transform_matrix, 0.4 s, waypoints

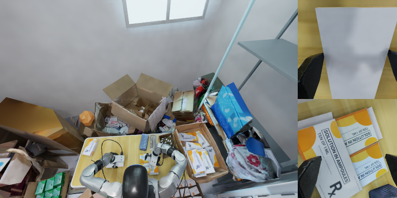R 203 -62 84, -31 42 -85, 38 88 29, 81. L 233 214 53, 4 -16 -99, -100 4 -5, 75. Camera -49 -63 1125, 67 -3 -74, -7 -100 -3
right matrix: -0.872 0.377 -0.314 0.203 0.229 0.879 0.419 -0.062 0.433 0.293 -0.852 0.084; gripper: 0.081
left matrix: -0.045 -0.998 0.042 0.233 -0.986 0.038 -0.163 0.214 0.162 -0.049 -0.986 0.053; gripper: 0.075

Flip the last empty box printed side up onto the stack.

right matrix: -0.687 0.624 -0.372 0.207 0.256 0.687 0.680 -0.039 0.680 0.372 -0.632 0.112; gripper: 0.082
left matrix: -0.065 -0.995 0.077 0.218 -0.813 0.008 -0.583 0.163 0.579 -0.101 -0.809 0.096; gripper: 0.065
